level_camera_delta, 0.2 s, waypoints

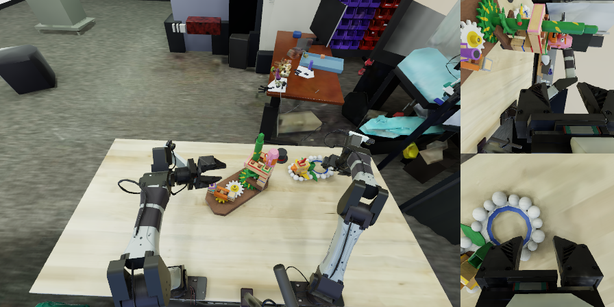R 554 826 565, 19 92 35, 88 0 -48, 57. L -27 581 389, 91 25 32, 24 -97 8, 57. Camera 865, 2 78 63, 100 -2 0

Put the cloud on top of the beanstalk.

R501516500498500501499 L500500500500500500501
